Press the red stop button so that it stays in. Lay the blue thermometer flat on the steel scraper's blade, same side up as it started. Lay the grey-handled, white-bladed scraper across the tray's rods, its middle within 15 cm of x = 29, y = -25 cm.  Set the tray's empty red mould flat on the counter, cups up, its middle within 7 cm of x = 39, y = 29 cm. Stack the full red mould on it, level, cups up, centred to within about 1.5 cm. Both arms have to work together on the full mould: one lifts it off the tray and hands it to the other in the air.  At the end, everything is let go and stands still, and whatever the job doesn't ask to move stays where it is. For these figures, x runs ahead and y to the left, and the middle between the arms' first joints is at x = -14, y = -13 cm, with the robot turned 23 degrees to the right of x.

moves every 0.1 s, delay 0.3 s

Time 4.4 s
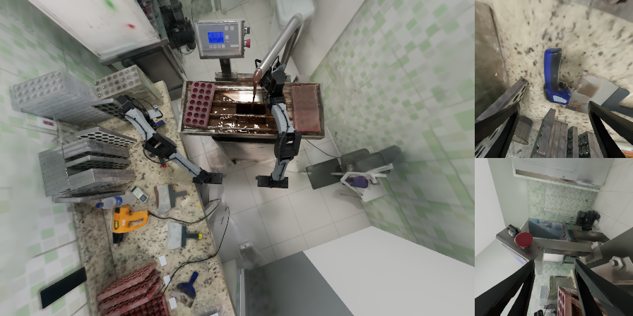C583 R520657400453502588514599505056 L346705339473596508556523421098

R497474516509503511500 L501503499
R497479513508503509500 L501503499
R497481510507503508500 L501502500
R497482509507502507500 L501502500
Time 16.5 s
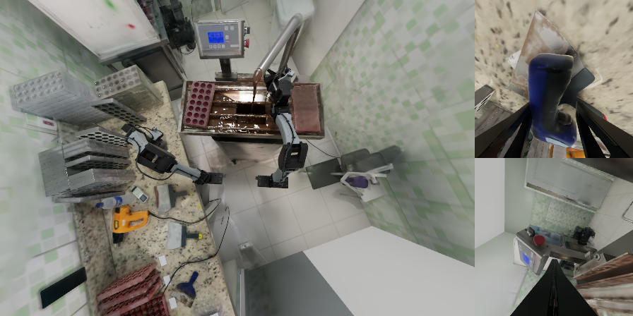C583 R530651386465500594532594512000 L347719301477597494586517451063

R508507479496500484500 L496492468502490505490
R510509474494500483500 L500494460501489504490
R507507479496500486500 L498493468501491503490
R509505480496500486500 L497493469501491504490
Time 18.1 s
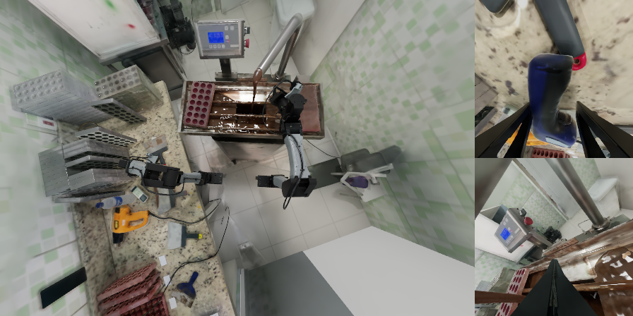C583 R541649359475523594575566503000 L351719256481597484598518493063

R512511479493502485500 L500498468500494503490
R514511475493502483500 L501499461500492503490
R511510480494502486500 L501499469500494503490
R512510479494502486500 L501499470500495503490
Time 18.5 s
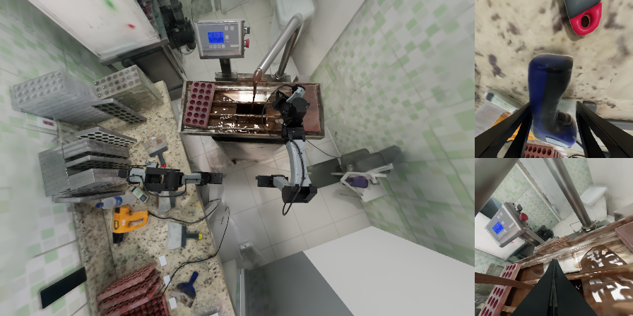C583 R544648352481528594583556500000 L352720244482597482598519504063

R512512479493502485500 L501500468500494503490
R514512474492502483500 L502500460500492503490
R511510480493502486500 L500499468499494503490
R514509476493502484500 L500503470500495502490
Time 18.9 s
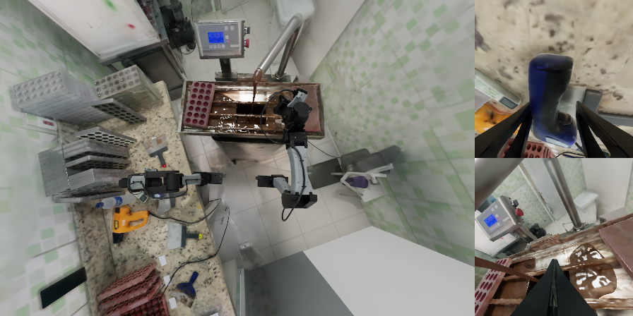C583 R547647346486532594589545498000 L353721233484597480597519514063

R515511474492503483500 L501506472500495502490
R514511475492502483500 L501508473500496501490
R514510475493502483500 L501511479500497500490
R513511478493502484500 L499514490
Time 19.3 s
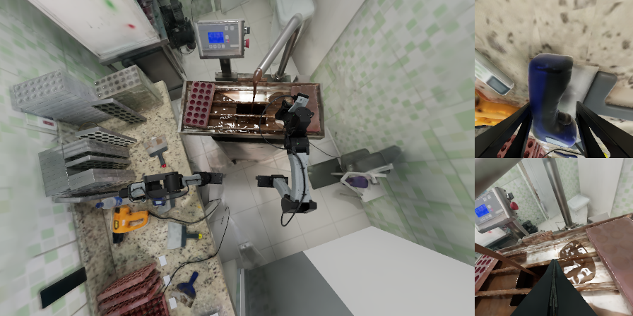C583 R550647338493536593595532495000 L355721221485596478595521524063

R512513480492502486500 L498515495
R511512483493502488500 L499514496500501500490
R509512487493502490500 L499512496
R508511489494502492500 L498511497
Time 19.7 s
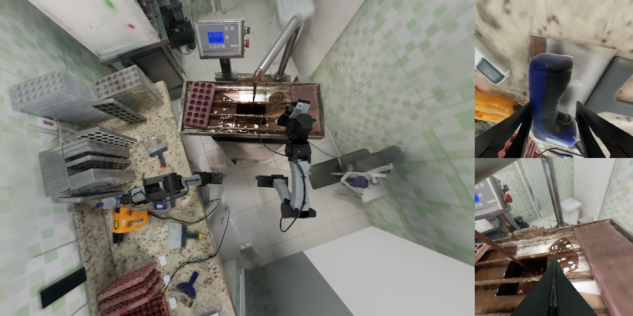C583 R553646330501539592598516492000 L355723215485596477593521529063

R507511490494501492500 L498510497
R506510490494501493500 L498510497
R505509490495501493500 L499511498
R505509491495501494500 L499511498
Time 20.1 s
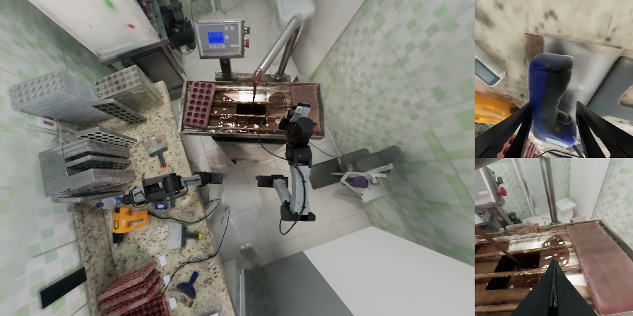C583 R555646327506540591599508490000 L355725215485596477593522529063

R504509494495501495500 L499509499
R503509496495500497500 L499508499
R502510498496500498500 L499506498
R501509499496500499500 L500507499
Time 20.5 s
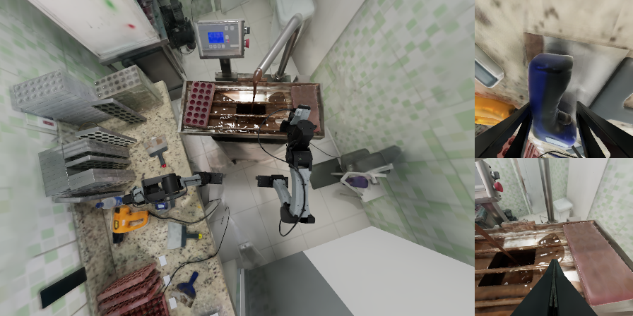C583 R557646324509541591599503489000 L355726214484596477593522529063

R500508499497500499500 L500507499
R500507500497500499500 L500506499
R500506500497500499500 L500503499
R501506500
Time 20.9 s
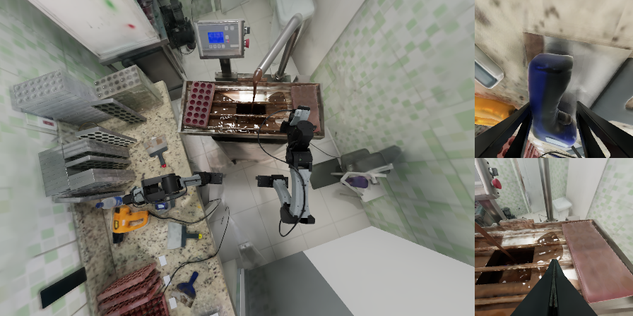C583 R557647323509542590599501489000 L355727214484596477593522529063

R500505501
R500503501
R500502502
hold
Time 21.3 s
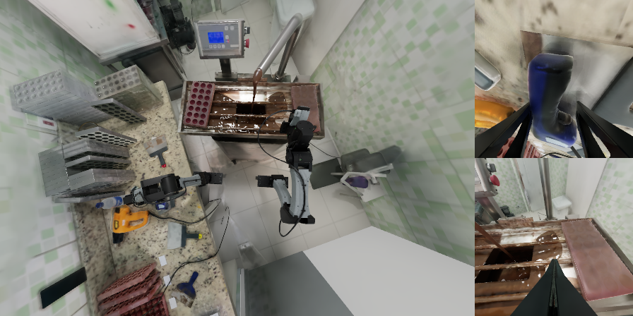C583 R557648323510543590599500489000 L355728214485596477593522528063

hold
hold
hold
hold
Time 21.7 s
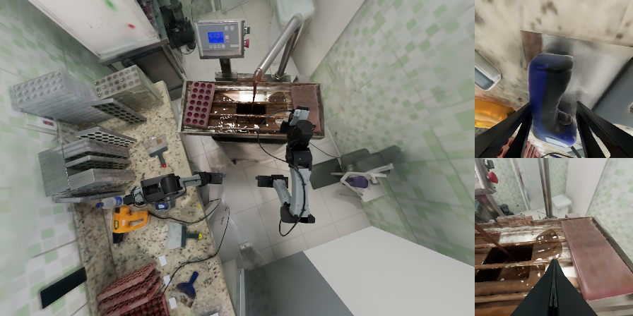C583 R557649323510544589599500489000 L355728214485596477593522528063

L500500501500500499518
L500500501500500499518
L500500500500500499517
hold
hold
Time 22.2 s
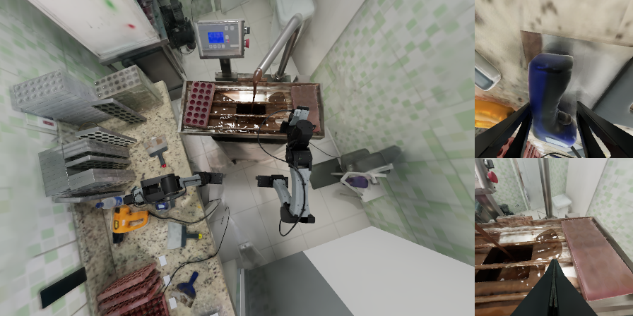C583 R557649323510544589599500489000 L355728214485596477593522528079

hold
L500494501
L500489502
L502477506
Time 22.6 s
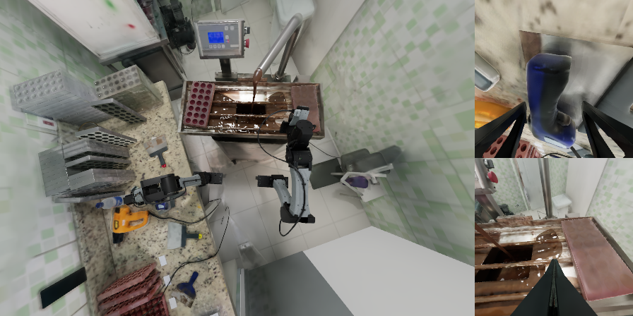C583 R557649323510544589599500489000 L355728214485596477594521528080

L503466511501500501500
L504461523504499502500
L504462534508498503500
L505473534509498502500
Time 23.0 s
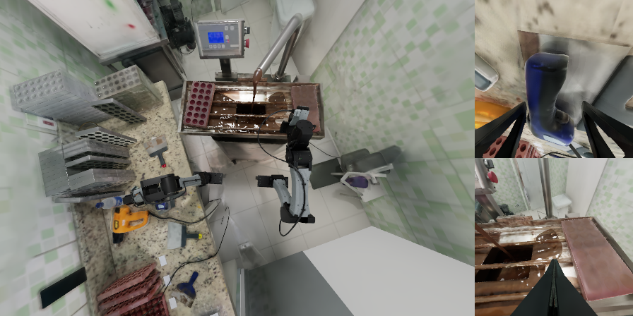C583 R557649323510544589599500489000 L356727214487596477594519528080

L506483539512497501500
L506488543514496501500
L504487550516496502500
L502484552517495503496
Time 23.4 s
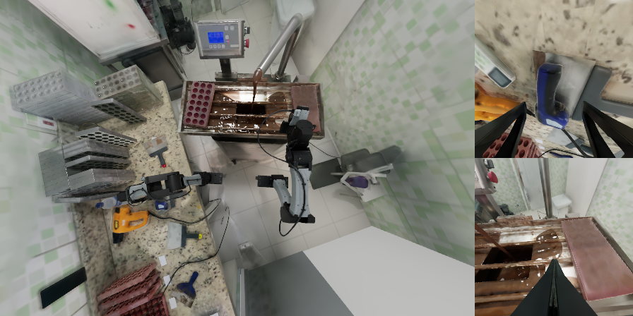C583 R557649323510544589599500489000 L356718222485597482594520529080

L502484553518495503500
L501485553518495503500
L501486553518495503491
L501486554519495503491
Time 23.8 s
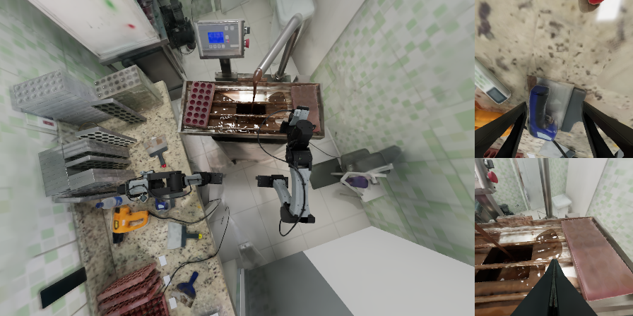C583 R557649323510544589599500489000 L357717235487599494594514532078

L501486554519494502495
L502487552519494502490
L502488548518495502490
L501489541516495503495
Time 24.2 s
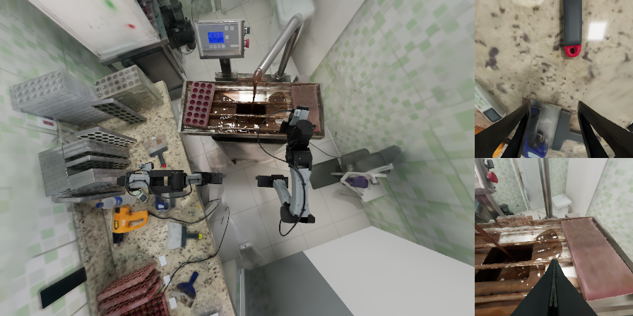C583 R557649323510544589599500489000 L358715250486599509593510536068

L501490535514496502500
L502492530512496502500
L501492522509497502500
L501493519508498502495
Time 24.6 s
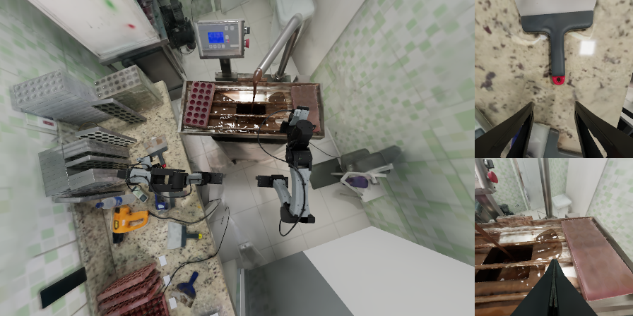C583 R557649323510544589599500489000 L358714263486597522592504540059

L501493517508498503495
L501493517507499503500
L502493517507499503500
L501492517507499503500
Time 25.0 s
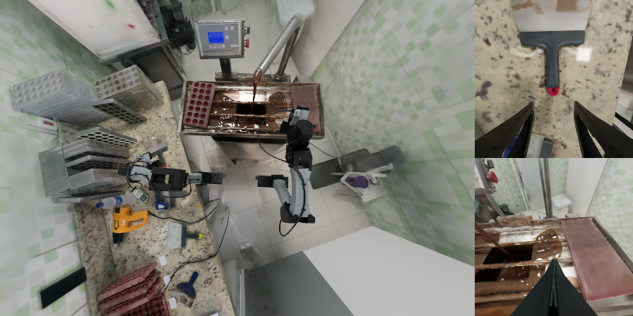C583 R557649323510544589599500489000 L358714268486595528591501542056

L501492516507499503500
L501492514506499502500
L502492511505499502500
L502493509505500502500
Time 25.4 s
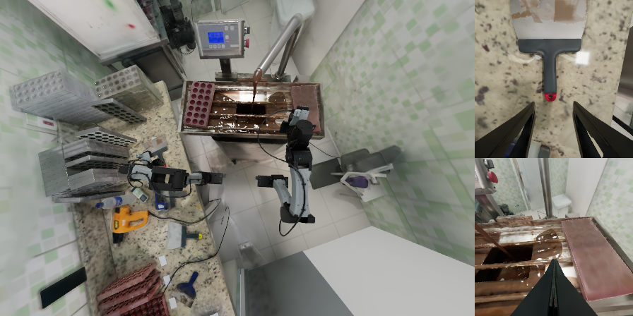C583 R557649323510544589599500489000 L358714271486594531590500543054

L501493508504500503500
L501493507504500503500
L501493507504500503500
L501494506503500502500
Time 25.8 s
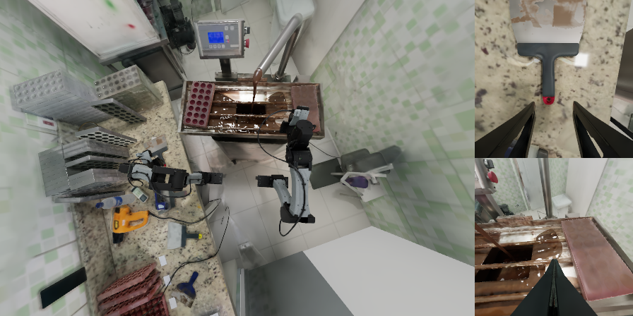C583 R557649323510544589599500489000 L358713273486593533590499543054

L500496504
L500499502
hold
hold
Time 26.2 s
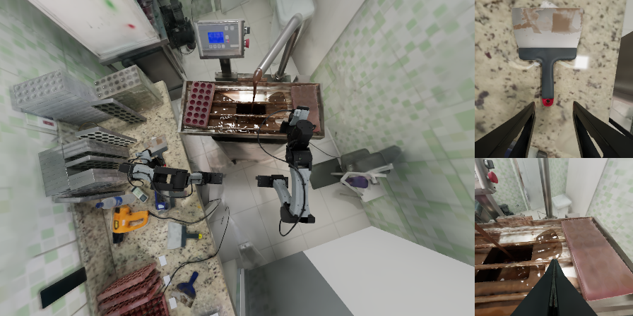C583 R557649323510544589599500489000 L359712274484592535590499543054

hold
L498504501
L496509503
L490521508
L484533512
L486531509
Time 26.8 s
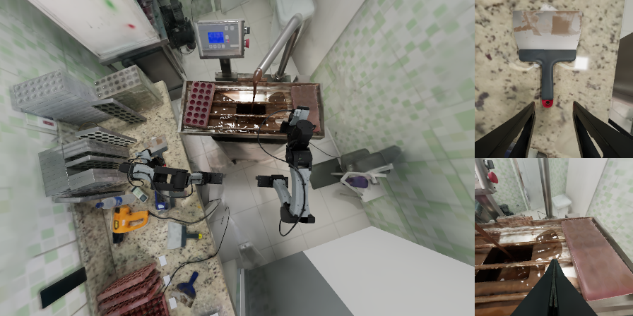C583 R557649323510544589599500489000 L358712275483592536590499543054

L486532508
L485528507
L484530508
L490525504
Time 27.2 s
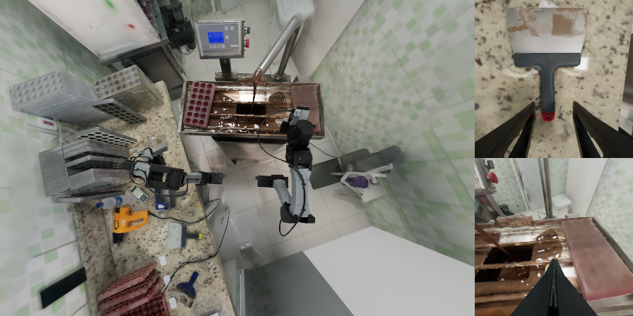C583 R557648323510544589599500489000 L355719279484592537590498543054

L492522502
L493520501
L494522502
L497523501
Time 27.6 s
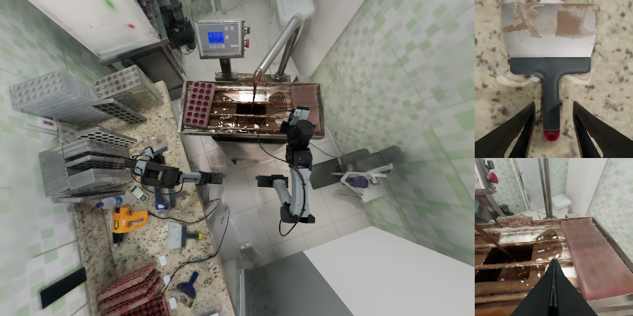C583 R557648323510544589599500489000 L352725281484591537590499543054

L497520500
L497516499
L497516499
L498517498
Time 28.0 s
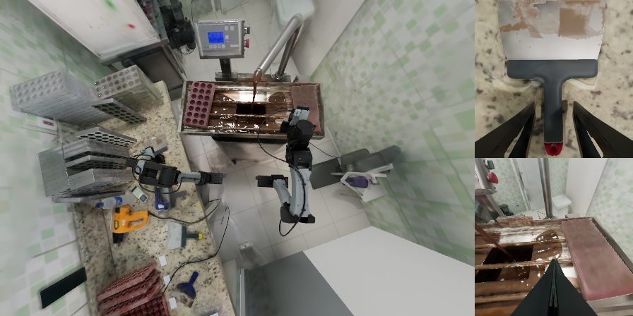C583 R557648323510544589599500489000 L351728282483591538590499543054

L499520498497500498500
L500518498497500498500
L500515497497500498500
L500512497497500499500
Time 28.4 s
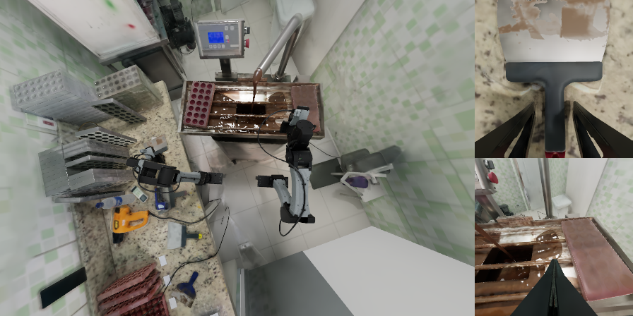C583 R557648323510544589599500489000 L350731283482591538590500543054

L500511496497500498500
L501511496497500498500
L501511496497500498500
L501509496497500499500
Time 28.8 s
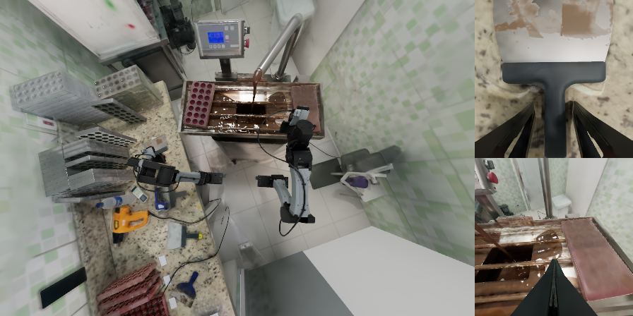C583 R557648323510544589599500489000 L350732284482591538590500543054

L500508497
L501507497
L502507497
L502507497
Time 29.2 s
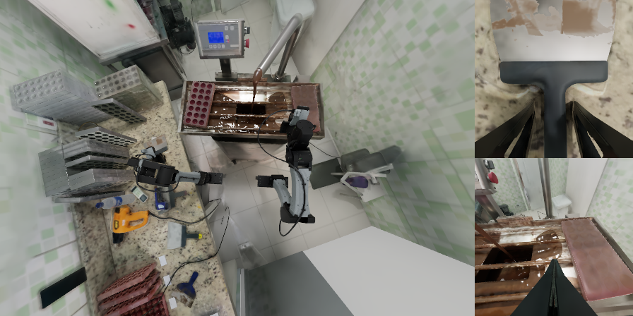C583 R557648323510544589599500489000 L350732284483591538590500543054

L503507498
L503507498
L503507498
L503507498
L503507498
L503507498
L503507498499500498460
L503507498499500498460
L504507497498500497464
L506507497498500496467
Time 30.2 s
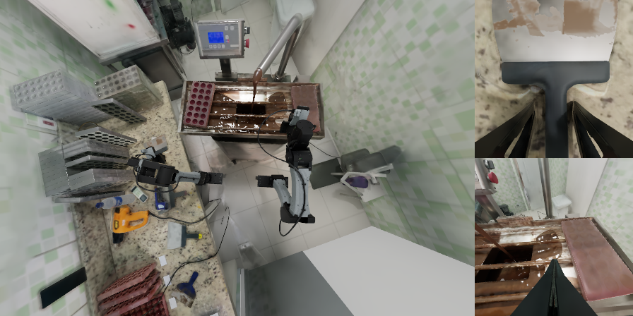C583 R557648323510544589599500489000 L349732284482591538590500543045

L506507497498500497467
L506507497498500497467
L506503497498500497490
L506500497498500497490
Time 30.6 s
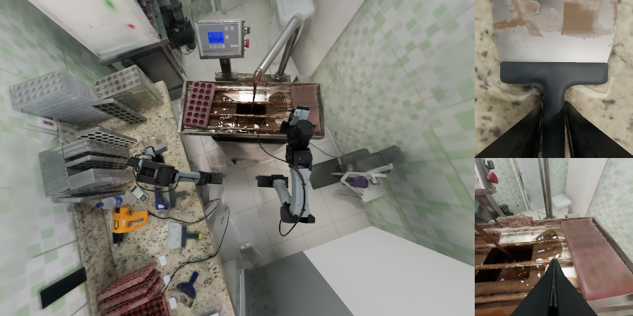C583 R557648323510544589599500489000 L349732284481591538590501543034

L506489497498500497490
L505479497499500497490
L505473497
L504469498
L504472499
L502474499
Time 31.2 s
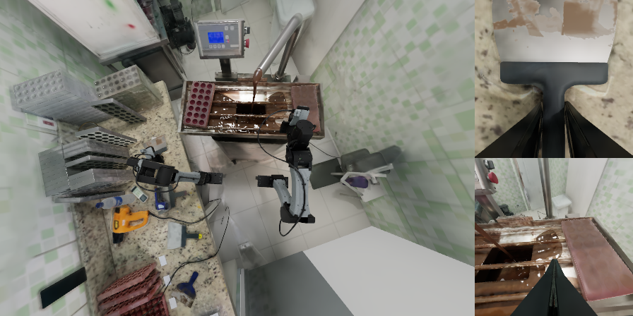C583 R557648323510544589599500489000 L349731283483592536590500543034

L500476500
L498477501501500503490
L498478501502500503490
L497478501502500503490
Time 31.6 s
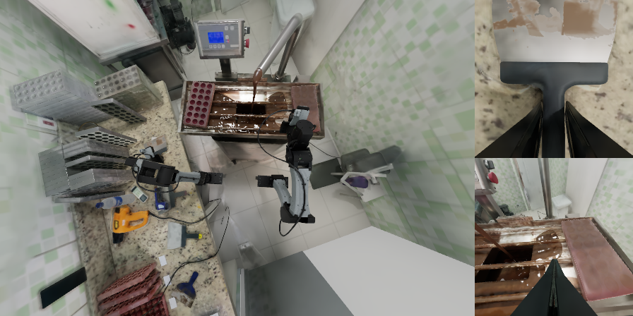C583 R557648323510544589599500489000 L350730282486593535590498543034

L496480502502500504490
L493483504502500505490
L493489504502500504490
L495495503502500502490
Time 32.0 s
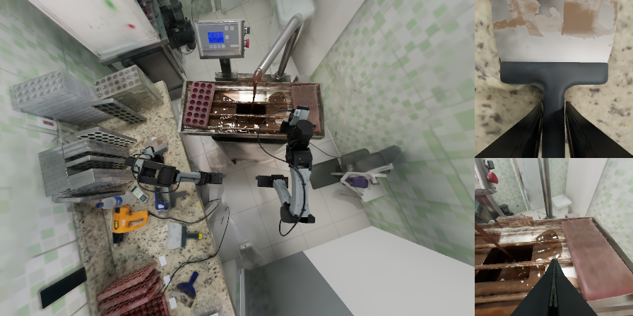C583 R557648323510544589599500489000 L352727282487593534590497543034

L497499502
L498500502
L499500502
L499501502
